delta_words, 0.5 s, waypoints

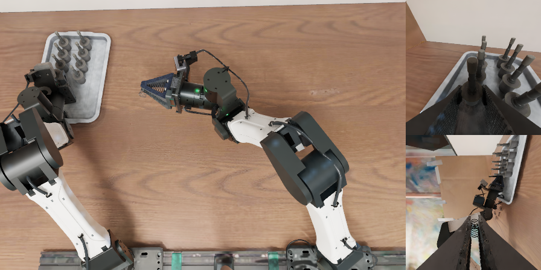R -157 716 370, -98 -1 20, -1 100 0, 15. L -454 859 483, -17 30 94, 98 -1 19, 26. Camera 895, -3 94 33, 100 3 0

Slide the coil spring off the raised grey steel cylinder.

R up 1 tipaway 0 close 6 L right 1 down 9 near 1 tipaway 0 open 13
